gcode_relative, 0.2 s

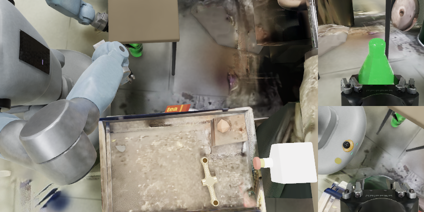R 304 -24 593, 1 0 -100, 87 50 1, 51. L 333 328 153, 79 -30 -53, -36 -93 -1, 74. Camera 421 -296 1656, 1 18 -98, 100 -5 0

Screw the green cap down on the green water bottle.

T1 G91 G1 X0.0 Y0.0 Z0.0 A0.0 B0.0 C0.0 S52.1
T2 G91 G1 X0.7 Y-0.1 Z0.1 A0.0 B0.0 C0.0 S32.8
